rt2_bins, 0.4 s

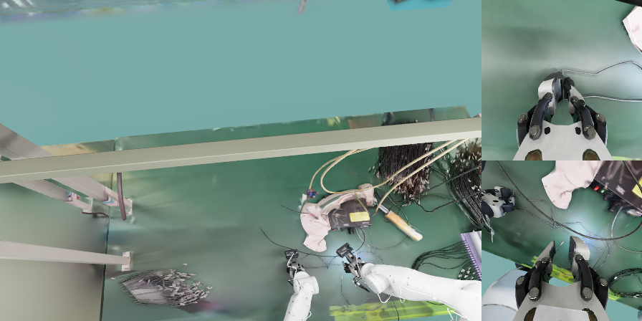R 389 -94 201, 34 15 -93, 40 -92 0, 25. L 418 134 11, 43 0 -90, 1 -100 1, 2. Camera 427 423 1628, 37 -6 -93, -17 -99 0

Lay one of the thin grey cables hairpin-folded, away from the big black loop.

0 135 112 101 125 134 168 200 128 128 128 128 128 128 255
